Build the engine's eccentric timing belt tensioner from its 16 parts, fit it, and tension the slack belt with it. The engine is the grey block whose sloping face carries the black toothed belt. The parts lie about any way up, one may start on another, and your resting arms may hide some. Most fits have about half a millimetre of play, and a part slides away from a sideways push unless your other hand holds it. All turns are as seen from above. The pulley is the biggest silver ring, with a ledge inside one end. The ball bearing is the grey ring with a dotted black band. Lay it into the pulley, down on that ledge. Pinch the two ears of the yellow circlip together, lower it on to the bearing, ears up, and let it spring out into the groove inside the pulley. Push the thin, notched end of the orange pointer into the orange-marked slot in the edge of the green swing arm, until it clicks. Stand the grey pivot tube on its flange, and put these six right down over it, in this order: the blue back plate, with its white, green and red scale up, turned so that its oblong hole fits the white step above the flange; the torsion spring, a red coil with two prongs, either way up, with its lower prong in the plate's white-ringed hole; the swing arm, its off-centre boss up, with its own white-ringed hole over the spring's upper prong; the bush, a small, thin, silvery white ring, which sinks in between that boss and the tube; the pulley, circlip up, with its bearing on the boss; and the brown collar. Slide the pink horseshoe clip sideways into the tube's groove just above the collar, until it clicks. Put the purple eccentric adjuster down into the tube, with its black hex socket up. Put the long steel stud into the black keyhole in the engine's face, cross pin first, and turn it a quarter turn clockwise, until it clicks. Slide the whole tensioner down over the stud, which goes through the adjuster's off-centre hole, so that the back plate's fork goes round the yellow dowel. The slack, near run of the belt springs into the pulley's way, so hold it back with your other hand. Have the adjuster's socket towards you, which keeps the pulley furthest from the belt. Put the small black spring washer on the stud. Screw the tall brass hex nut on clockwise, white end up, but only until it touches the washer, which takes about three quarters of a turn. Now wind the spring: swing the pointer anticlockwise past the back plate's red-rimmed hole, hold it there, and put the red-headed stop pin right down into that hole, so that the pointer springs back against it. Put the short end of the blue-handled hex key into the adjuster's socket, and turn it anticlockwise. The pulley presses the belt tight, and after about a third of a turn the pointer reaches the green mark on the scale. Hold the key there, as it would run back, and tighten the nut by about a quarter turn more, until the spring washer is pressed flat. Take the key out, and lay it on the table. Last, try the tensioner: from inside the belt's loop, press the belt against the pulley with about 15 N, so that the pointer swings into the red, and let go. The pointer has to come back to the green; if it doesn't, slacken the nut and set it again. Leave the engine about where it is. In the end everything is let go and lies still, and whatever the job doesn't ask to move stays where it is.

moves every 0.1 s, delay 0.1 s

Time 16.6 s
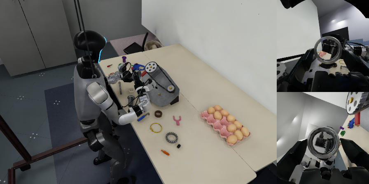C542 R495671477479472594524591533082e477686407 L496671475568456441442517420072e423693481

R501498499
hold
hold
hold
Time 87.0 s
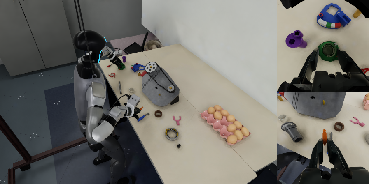C542 R498699433556556561574499433009e453667366 L466711558564576502502500400047e419664516

R484523507499505504491
R491522504
R494516500
R494507501e499499499
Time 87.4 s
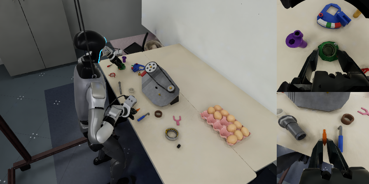C542 R494707436558559557570500428009e454673369 L466711558564576502502500400047e419664516

R494502501e501497498
R495501501
R495501502
R495501502
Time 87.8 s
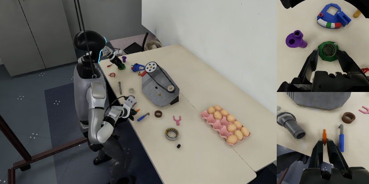C542 R494707436558558557570500429009e454672369 L466711558564576502502500400047e419664516

R495501502
R496501502
R495501501 L501491500
R495500502 L501481499
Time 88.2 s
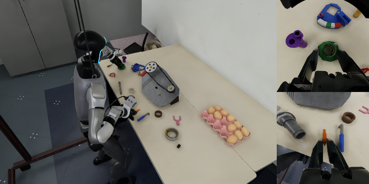C542 R494708436558558557570500429009e454672369 L465710558563577502503500400047e418664516

R495500502 L511472487501502498490
R495501502 L523467475502504495490
R495501502 L535462459503505492490
R495501502 L542457451504506490490
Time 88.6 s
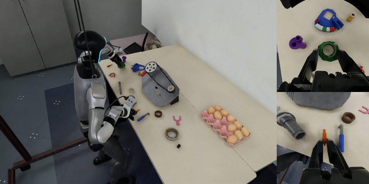C542 R494707436558558557570500429009e454672369 L468704553563577502501501400047e414662516

R495501501e503496498 L544453445505507490490
R495501502e504496498 L543453444506507490490
R495500502 L541455443505507491490
R494501502 L538458443505506492490
